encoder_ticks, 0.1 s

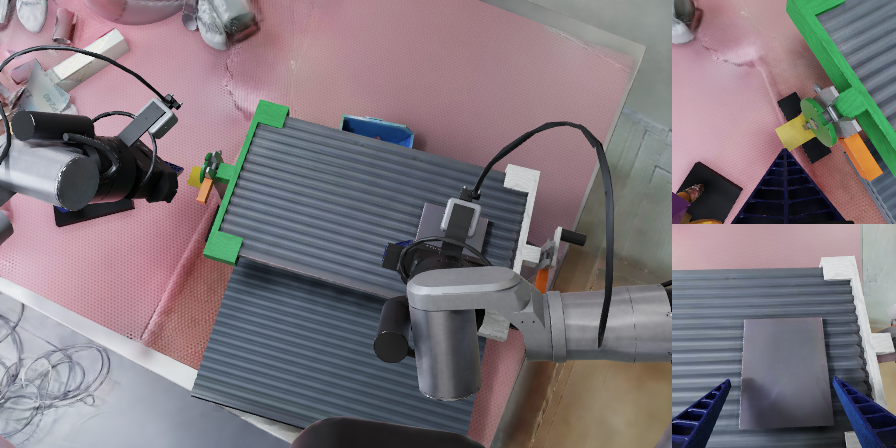R joints -99 -53 86 -127 -55 86 22, 409 -107 218, 60 -9 -79, -15 -99 0, 103. L joints -72 84 -78 -85 112 38 114, 504 317 175, 45 -33 -83, -57 -82 2, 0. Camera 137 17 1105, 31 4 -95, 13 -99 0
926,1450,3022,605,1418,3021,2300,103,1234,3000,1156,1082,3324,2483,3344,0

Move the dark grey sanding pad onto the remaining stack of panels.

926,1450,3021,605,1418,3021,2300,103,1269,2978,1191,1105,3322,2481,3386,0
